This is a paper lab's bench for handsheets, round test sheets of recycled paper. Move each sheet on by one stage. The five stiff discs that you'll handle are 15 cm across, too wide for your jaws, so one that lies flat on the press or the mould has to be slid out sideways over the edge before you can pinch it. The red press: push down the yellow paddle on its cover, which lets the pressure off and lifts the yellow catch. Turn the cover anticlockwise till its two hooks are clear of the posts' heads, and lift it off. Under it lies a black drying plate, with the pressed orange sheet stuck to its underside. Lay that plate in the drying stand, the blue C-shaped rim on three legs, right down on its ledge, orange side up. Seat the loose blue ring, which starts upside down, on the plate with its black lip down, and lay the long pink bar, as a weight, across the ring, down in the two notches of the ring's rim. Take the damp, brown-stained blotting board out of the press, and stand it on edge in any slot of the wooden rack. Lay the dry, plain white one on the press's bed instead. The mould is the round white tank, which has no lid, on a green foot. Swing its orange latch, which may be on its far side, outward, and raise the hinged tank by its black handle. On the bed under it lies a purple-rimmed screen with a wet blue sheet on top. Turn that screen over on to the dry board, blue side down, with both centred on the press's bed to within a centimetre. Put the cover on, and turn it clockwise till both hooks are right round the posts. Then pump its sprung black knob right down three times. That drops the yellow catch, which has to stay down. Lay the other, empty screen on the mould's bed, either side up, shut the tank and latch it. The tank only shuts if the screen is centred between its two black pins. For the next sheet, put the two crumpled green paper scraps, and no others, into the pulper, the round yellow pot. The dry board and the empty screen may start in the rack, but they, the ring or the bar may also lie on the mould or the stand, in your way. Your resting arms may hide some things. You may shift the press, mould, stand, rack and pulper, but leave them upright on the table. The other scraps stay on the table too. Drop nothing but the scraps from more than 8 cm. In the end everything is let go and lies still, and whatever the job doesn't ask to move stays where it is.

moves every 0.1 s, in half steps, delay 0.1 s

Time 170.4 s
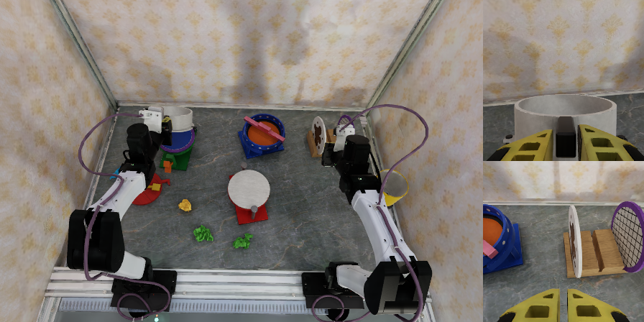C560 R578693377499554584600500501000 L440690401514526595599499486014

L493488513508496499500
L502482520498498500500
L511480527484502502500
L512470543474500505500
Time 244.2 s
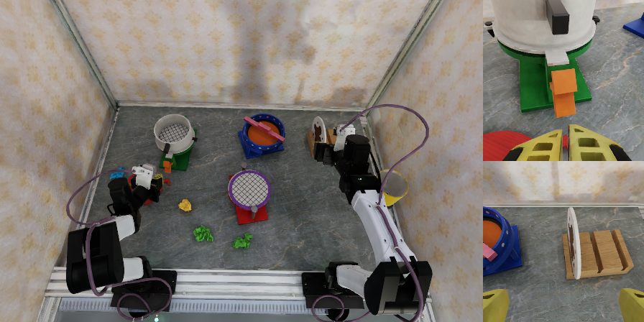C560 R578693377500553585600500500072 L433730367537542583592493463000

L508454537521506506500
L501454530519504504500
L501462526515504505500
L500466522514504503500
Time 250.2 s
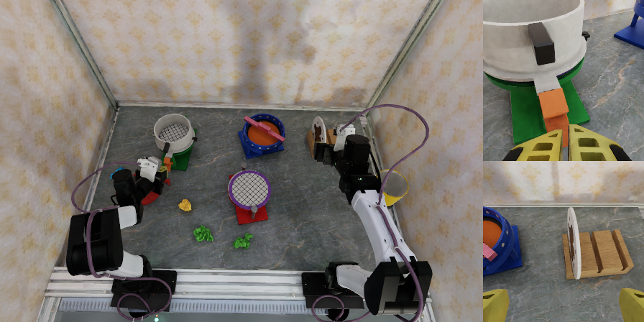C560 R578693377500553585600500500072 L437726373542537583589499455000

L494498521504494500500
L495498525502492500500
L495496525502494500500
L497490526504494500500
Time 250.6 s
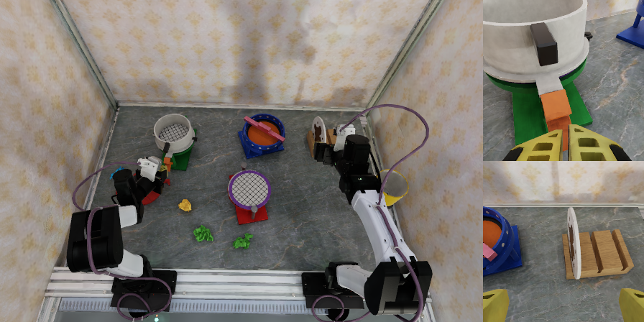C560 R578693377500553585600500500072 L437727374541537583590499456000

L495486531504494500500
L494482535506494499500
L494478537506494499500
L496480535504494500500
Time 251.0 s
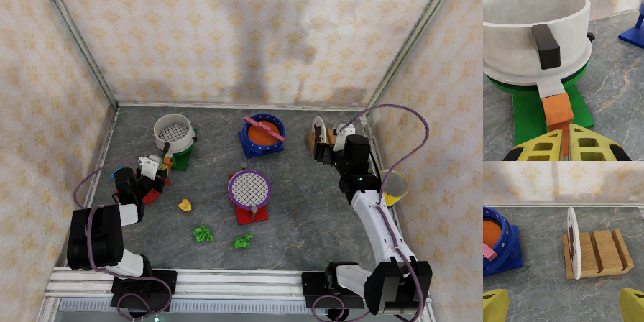C560 R578693377500553585600500500072 L437727376540537584590499457000

L497482532504494500500
L498484534
L496488535
L496490535
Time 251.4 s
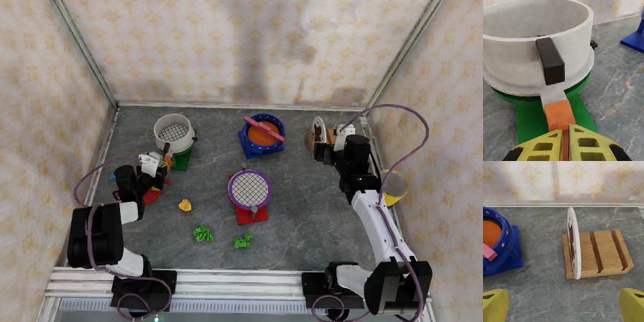C560 R578693377500553585600500500072 L437725378540536584590500457000

L497492528
L497494524
L496494521
L496494519
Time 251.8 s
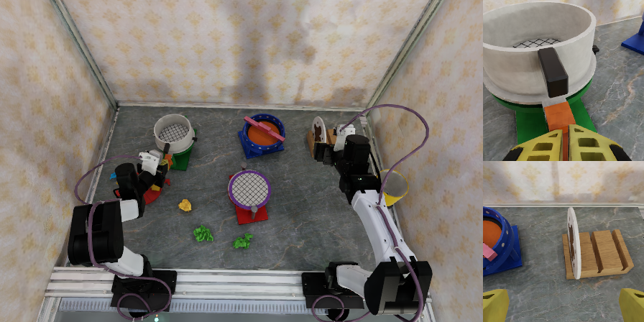C560 R578693377500553585600500500072 L437725379540536584590500457000

L495492511500498498500
L496490502
L490480485
L483468470
L482460464
L484466457
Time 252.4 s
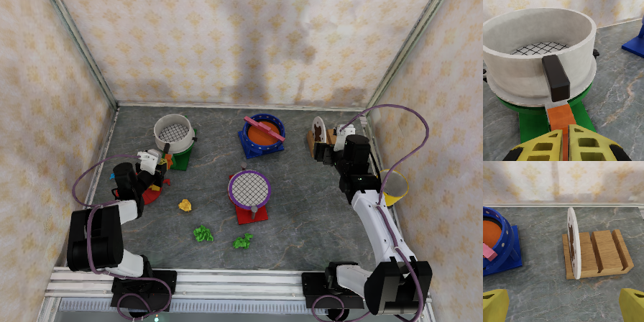C560 R578693377500553585600500500072 L436721378539535585591500458000

L494494464494504499500
L503514472490506497500
L508522479490506499500
L508516483494506499500
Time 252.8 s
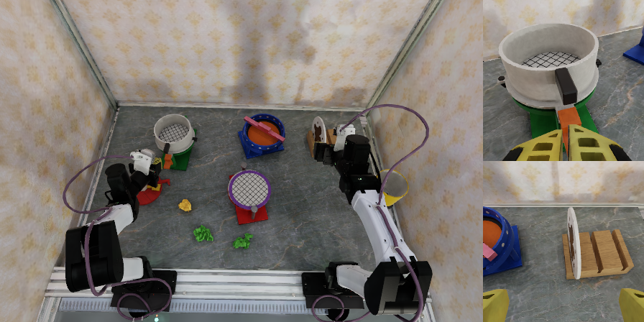C560 R578693377500553585600500500072 L433717376538534586592500460000

L507512485496506500500
L507508485498506500500
L505506487
L503500492
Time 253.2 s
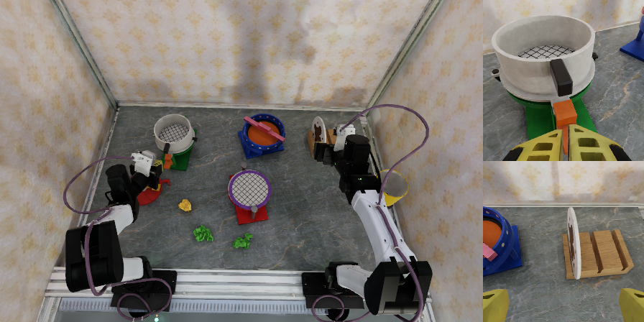C560 R578693377500553585600500500072 L434719374539536585591499459000

L502496498
L500496500
hold
hold
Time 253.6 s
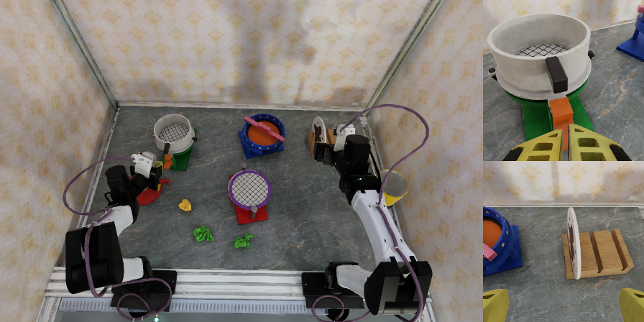C560 R578693377500553585600500500072 L434719374540536584590499457000

L505508506
L509518511
L514532521
L513544531
L509536531
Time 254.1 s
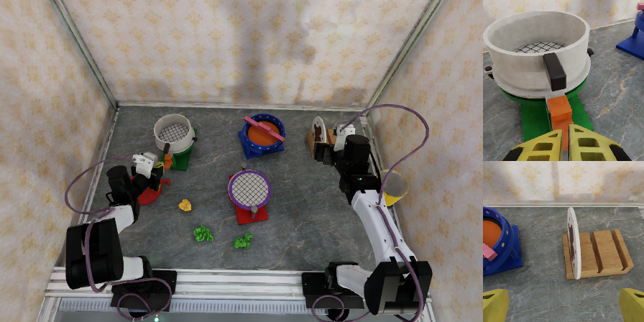C560 R578693377500553585600500500072 L436721374541536583590498456000

L501518532502494500500
L495498527506492501500
L494494523506492499500
L493494527504492500500
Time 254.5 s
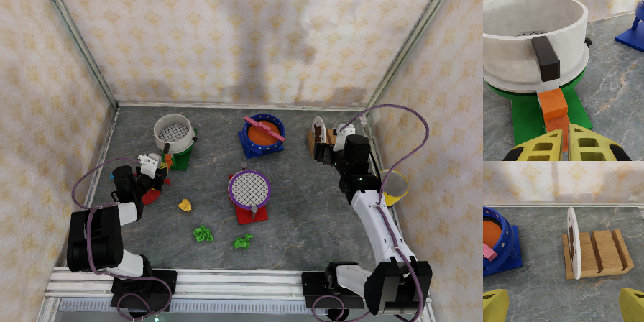C560 R578693377500553585600500500072 L437725376542537583589498455000

L493496529504490500500
L493498531502490500500
L493492533504492500500
L492486537506492501500
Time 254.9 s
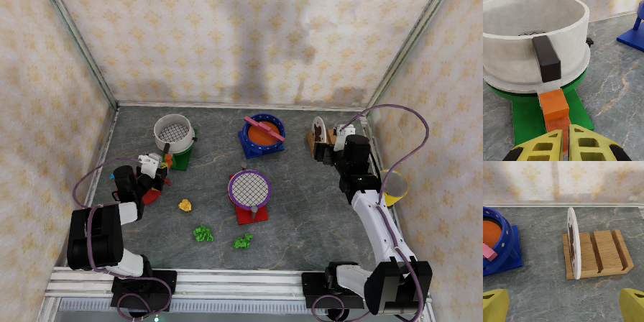C560 R578693377500553585600500500072 L437726376542537583590498456000

L490482541506490501500
L490484541506490501500
L492488539506492501500
L493492533504492500500
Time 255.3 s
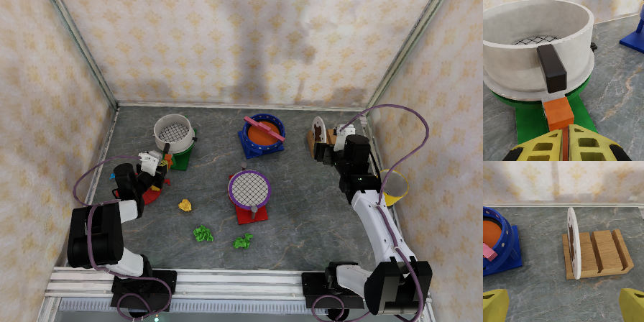C560 R578693377500553585600500500072 L437725379541537583590500456000

L493492529504492500500
L495488527504492500500
L495488527504492500500
L495488527504492500500
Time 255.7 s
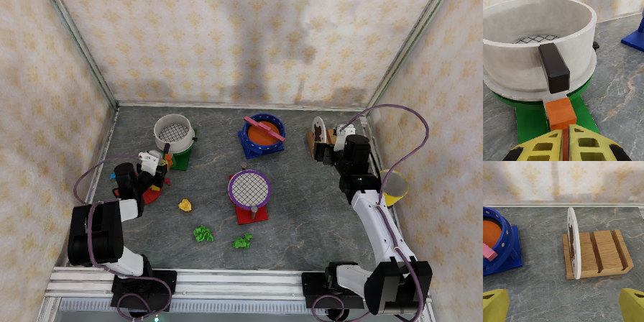C560 R578693377500553585600500500072 L437726379541537584590499456000

L494490523504494500500
L495492507
L495490494502498498500
L490478477
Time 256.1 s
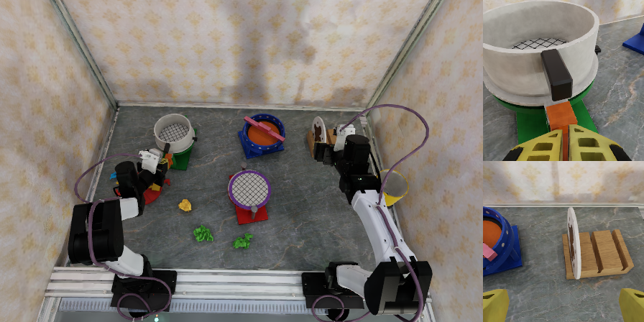C560 R578693377500553585600500500072 L437725380540537584590499457000

L484466461
L483462453
L484476447
L497508454490506497500
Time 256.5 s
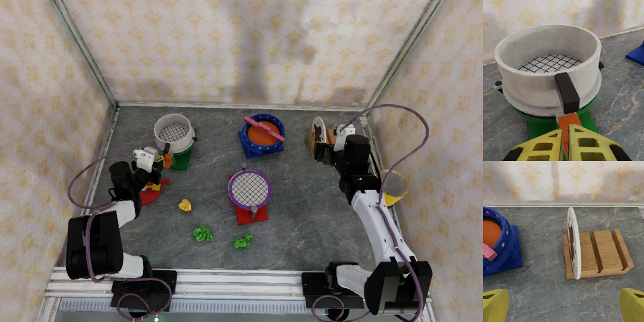C560 R578693377500553585600500500072 L434716379537531587592502460000

L506528459486508497500
L511534467486508497500
L511528471488508499500
L511522473492508499500
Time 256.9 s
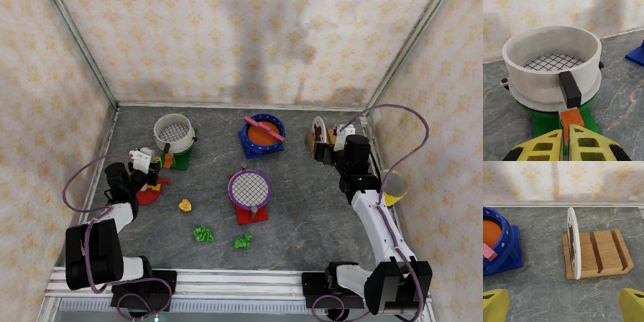C560 R578693377500553585600500500072 L433716377537533587592500461000

L509520473492508501500
L508514479496506500500
L505506487
L503502494
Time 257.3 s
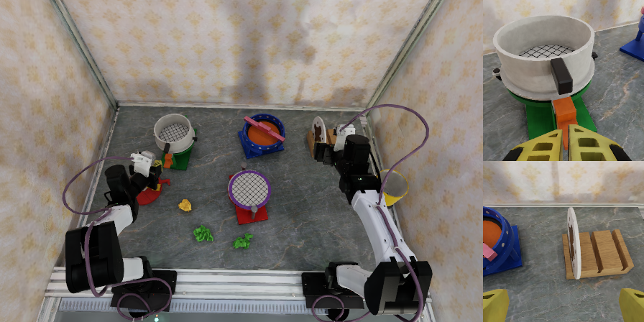C560 R578693377500553585600500500072 L434718374539536585591499458000

hold
hold
hold
hold
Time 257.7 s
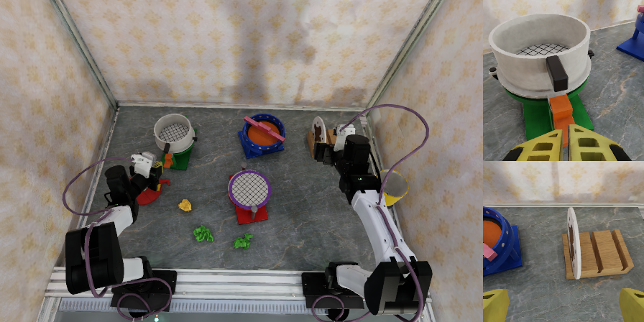C560 R578693377500553585600500500072 L434719373540536584590499457000

L491496491494492499514
L482492482488484499510
L464488465478470500526
L449494453468456499518
L431516439456442499529
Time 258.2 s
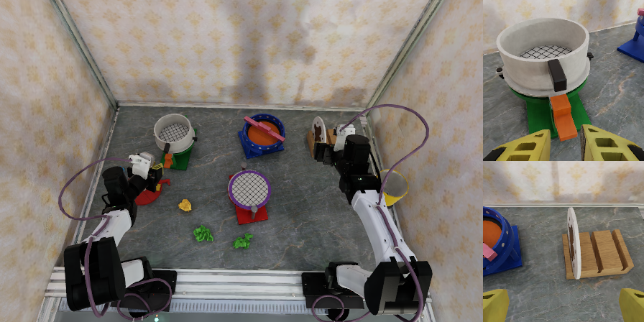C560 R578693377500553585600500500072 L433715370536538585592499462023

L421536432447434497520
L412560425442426500522
L407574419440422504512
L413582439448430507508
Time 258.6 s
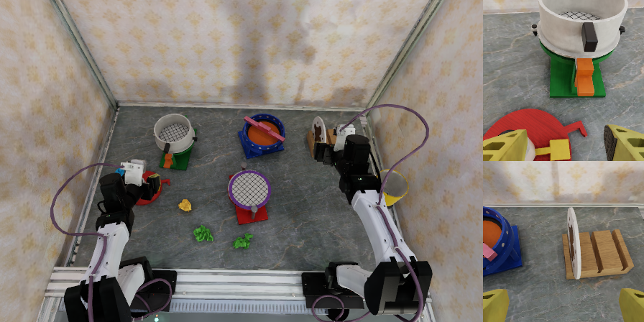C560 R578693377500553585600500500072 L424718359514555582599494488056

L420586462459440508500
L441570492475458507500
L459560510484472506500
L474530517497482506500
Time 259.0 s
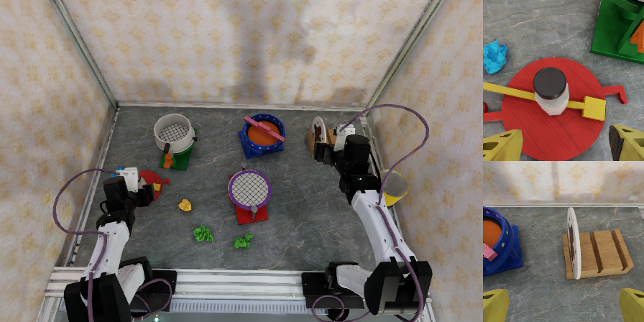C560 R578693377500553585600500500072 L415731352494572569599496512060

L480502520505486506500
L484490518507488505500
L486494516505490506500
L487494513504490504500
